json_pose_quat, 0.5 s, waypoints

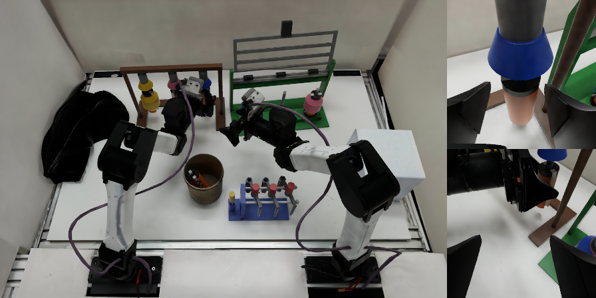R 412 5 163, 61 79 -11, 79 -61 0, 84. L 556 96 122, 91 -40 0, -40 -91 -1, 69. Camera -178 14 954, 52 1 -85, 0 -100 -2
{"right": {"position": [0.412, 0.005, 0.163], "rotation": [0.295, -0.667, -0.329, -0.600], "gripper": 0.084}, "left": {"position": [0.556, 0.096, 0.122], "rotation": [0.143, 0.692, -0.148, 0.692], "gripper": 0.069}}

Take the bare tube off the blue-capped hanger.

{"left": {"position": [0.557, 0.093, 0.110], "rotation": [0.142, 0.705, -0.143, 0.679], "gripper": 0.068}}
